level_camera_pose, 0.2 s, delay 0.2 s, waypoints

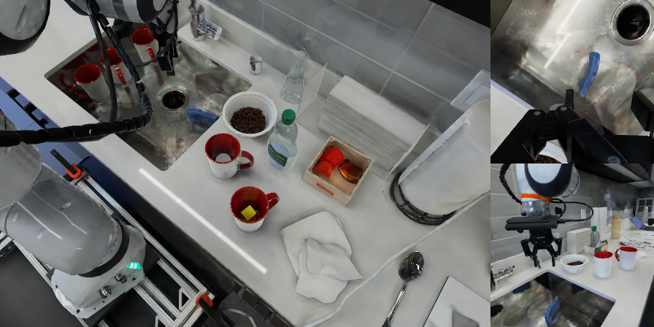R -194 678 643, 0 100 -1, 3 1 100, 60. Camera 822, 1 90 45, 100 -1 0
R452670411500600499503501600060

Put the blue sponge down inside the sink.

R451670412500600500503500600060
